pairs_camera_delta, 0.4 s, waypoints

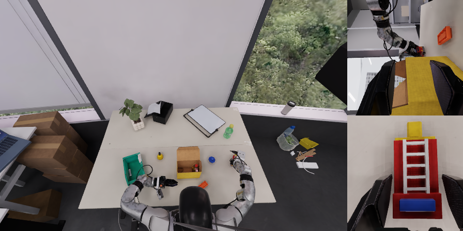R 441 330 1044, 23 13 96, 92 31 -26, 55. L 13 406 873, 100 3 -1, -1 65 76, 38. Camera 1039, -1 -65 -76

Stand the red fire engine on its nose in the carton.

R: position x=-1 y=+1 z=+2 rotation rx=-0.4 ry=-0.2 rz=-0.7 grip=-55 | L: position x=+0 y=+0 z=+0 rotation rx=+0.0 ry=+0.0 rz=-0.1 grip=-1
